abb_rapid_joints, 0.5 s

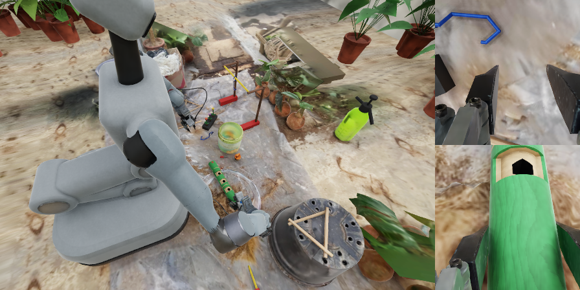R joints -28 46 -61 53 24 34 -42, 300 -189 28, -10 72 -68, 99 13 0, 52. L joints 95 -19 -6 -112 -2 31 19, 211 339 114, 22 -10 -97, -94 -30 -18, 38. Camera 61 -565 1149, 21 56 -80, 94 -35 0
T_ROB_R: MoveAbsJ [-28.5,46.3,-61.0,52.5,23.6,34.3,-41.7], vmax, fine, tool0;
T_ROB_R: g_MoveTo 51.9;
T_ROB_L: MoveAbsJ [94.9,-18.8,-5.7,-111.6,-1.7,31.2,18.6], vmax, fine, tool0;
T_ROB_L: g_MoveTo 38.0;

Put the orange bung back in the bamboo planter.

T_ROB_R: g_MoveTo 11.3;
T_ROB_L: MoveAbsJ [59.9,-39.0,27.7,-110.8,58.8,32.2,54.0], vmax, fine, tool0;
T_ROB_L: g_MoveTo 38.6;
